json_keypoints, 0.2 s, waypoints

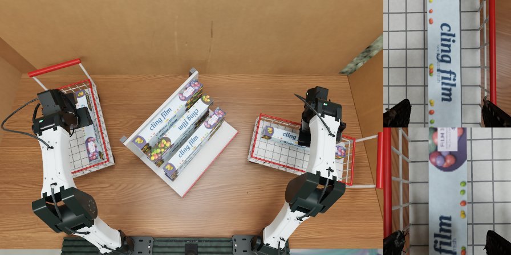R 390 -452 146, -11 -40 -91, -95 30 -2, 62. L 465 428 169, 42 15 -90, 30 -95 -2, 61. Camera 151 2 988, 32 0 -95, -1 -100 0
{"right": {"points": [402.9, -404.0, 255.2, 428.9, -464.3, 146.7, 350.4, -439.8, 145.4]}, "left": {"points": [415.6, 409.8, 276.2, 477.6, 389.3, 167.6, 453.3, 466.8, 169.5]}}

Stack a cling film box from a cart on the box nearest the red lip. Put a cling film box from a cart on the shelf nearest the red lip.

{"right": {"points": [402.8, -403.9, 255.3, 429.0, -464.2, 146.8, 350.5, -439.7, 145.4]}, "left": {"points": [419.6, 418.0, 255.0, 479.6, 396.4, 145.3, 452.3, 473.9, 145.9]}}
